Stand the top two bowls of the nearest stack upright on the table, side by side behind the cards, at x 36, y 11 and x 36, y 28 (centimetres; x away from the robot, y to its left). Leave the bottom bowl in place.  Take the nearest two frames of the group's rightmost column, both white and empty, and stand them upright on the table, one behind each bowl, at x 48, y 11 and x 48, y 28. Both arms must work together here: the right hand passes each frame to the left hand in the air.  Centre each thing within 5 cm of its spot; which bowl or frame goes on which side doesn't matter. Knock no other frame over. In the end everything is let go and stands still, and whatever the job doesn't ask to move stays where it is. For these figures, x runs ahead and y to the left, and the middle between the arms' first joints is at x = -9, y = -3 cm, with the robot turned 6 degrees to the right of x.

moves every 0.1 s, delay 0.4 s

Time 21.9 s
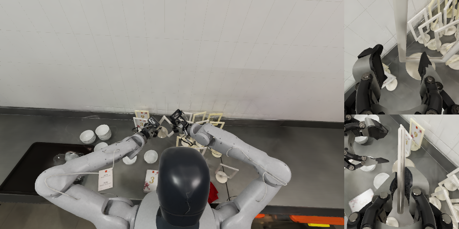C549 R503683387430544556562499578011e612654307 L484693395550528582571541443051e393652295

L502502503500499500460
L501501500500500500461
L501501500500500500480
L500501500500500500483
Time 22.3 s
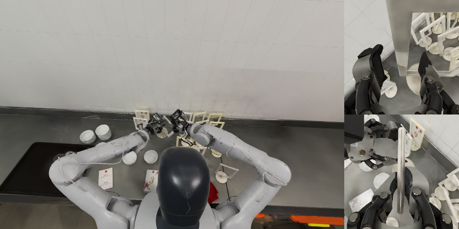C549 R503683387430544556562499578011e612654307 L489696404549529582571541443039e400650304

L500501500500500500483
L500501500500500500483
hold
hold
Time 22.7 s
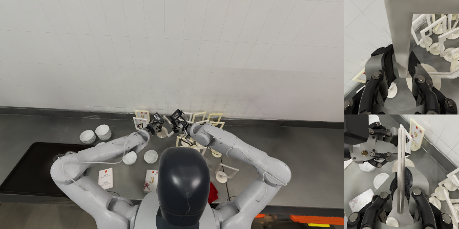C549 R503683387430544556562499578011e612654307 L489696404549528582572541443018e400650305

hold
hold
R500500500500500500540
R500500500500500500540
R500500500500500500533
R500501500500500500514
R500501500
R501501500
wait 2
